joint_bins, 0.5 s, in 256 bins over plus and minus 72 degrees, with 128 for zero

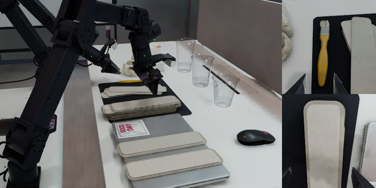R joints 43 127 115 -65 10 36, 371 10 87, 24 2 -97, 10 -99 0, 81. L joints -6 60 13 14 -3 0, 296 280 63, 81 -4 -58, -5 -100 -1, 37. Camera 143 -899 475, 19 90 -40, 98 -21 0

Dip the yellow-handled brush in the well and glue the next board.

129 124 112 140 128 129 232 130 157 130 154 132 131 104
